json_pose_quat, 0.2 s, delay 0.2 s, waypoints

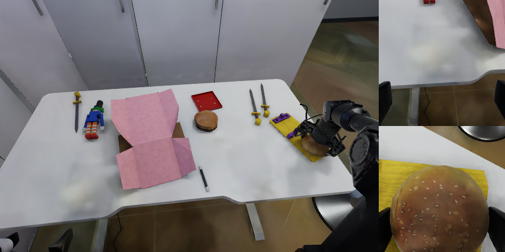R 365 -496 30, 17 -29 -94, -87 -50 -1, 87. L 92 288 155, 79 2 -61, 0 -100 -4, 100. Camera -15 -10 607, 65 -5 -76, -7 -100 0
{"right": {"position": [0.365, -0.496, 0.030], "rotation": [0.083, 0.852, -0.494, 0.150], "gripper": 0.087}, "left": {"position": [0.092, 0.288, 0.155], "rotation": [0.018, -0.896, 0.012, -0.443], "gripper": 0.100}}

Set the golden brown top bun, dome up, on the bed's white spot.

{"right": {"rotation": [0.083, 0.854, -0.492, 0.147], "gripper": 0.084}}
